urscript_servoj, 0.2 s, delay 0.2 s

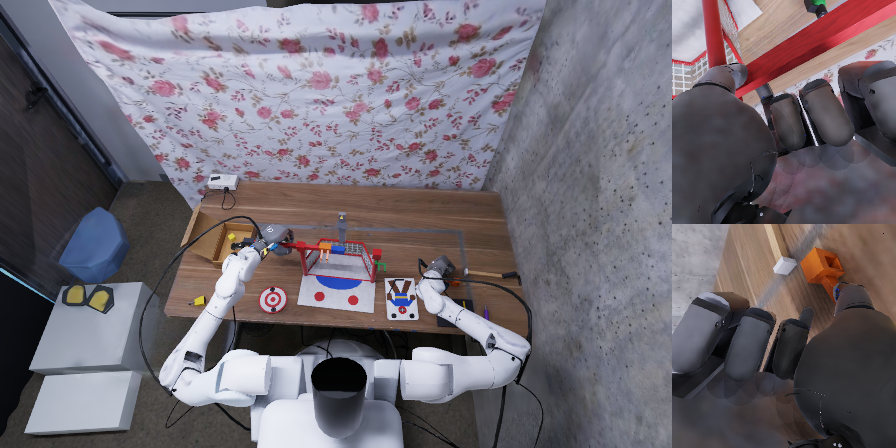R joints -31 -71 -61 -112 -73 -30 54, 503 -443 40, -5 -71 -71, -99 10 -3, 30, tips -40 -141 236, -39 -179 235, -13 -139 139, 5 -144 129, 24 -149 124. L joints 60 51 1 -130 34 11 -38, 527 187 235, 15 -26 -95, 99 8 13, 9, tips -50 159 220, -51 177 222, -25 148 130, -6 152 122, 13 163 111. Camera -184 -19 1426, 56 3 -82, 3 -100 -1
servoj([-0.5474, -1.2476, -1.0710, -1.9626, -1.2657, -0.5275, 0.9420]) # right
rq_move(174) # right
set_thumb([-0.040, -0.141, 0.236]) # right
set_index([-0.039, -0.179, 0.235]) # right
set_middle([-0.013, -0.139, 0.139]) # right
set_ring([0.005, -0.144, 0.129]) # right
set_little([0.024, -0.149, 0.124]) # right
servoj([1.0454, 0.8946, 0.0178, -2.2690, 0.6018, 0.1978, -0.6558]) # left
rq_move(232) # left
set_thumb([-0.050, 0.159, 0.220]) # left
set_index([-0.051, 0.177, 0.222]) # left
set_middle([-0.025, 0.148, 0.130]) # left
set_ring([-0.006, 0.152, 0.122]) # left
set_little([0.013, 0.163, 0.111]) # left

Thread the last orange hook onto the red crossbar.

servoj([-0.5801, -1.2330, -1.0853, -1.8916, -1.2561, -0.5439, 0.8554]) # right
rq_move(202) # right
set_thumb([-0.038, -0.145, 0.234]) # right
set_index([-0.039, -0.177, 0.235]) # right
rq_move(255) # left
set_thumb([-0.050, 0.158, 0.220]) # left
set_index([-0.051, 0.176, 0.222]) # left
